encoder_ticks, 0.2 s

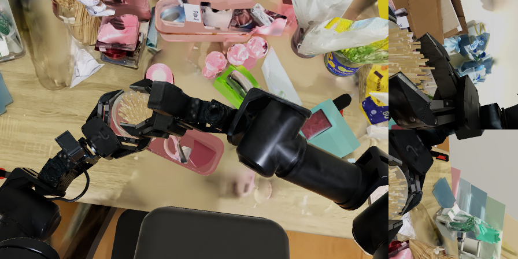R joints -34 -23 61 -119 -32 47 17, 329 170 264, 9 88 -47, 100 -9 2, 70. L joints 34 40 -11 -114 25 -21 -18, 336 155 229, 73 -68 0, -68 -73 0, 94. Camera 149 20 1160, 17 2 -99, 14 -99 0
1659,1789,2740,699,1681,2586,2247,70,2438,2503,1919,755,2333,1809,1840,94

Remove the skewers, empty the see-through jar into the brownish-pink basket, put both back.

1661,1789,2741,701,1682,2585,2248,43,2438,2503,1919,755,2333,1809,1840,69
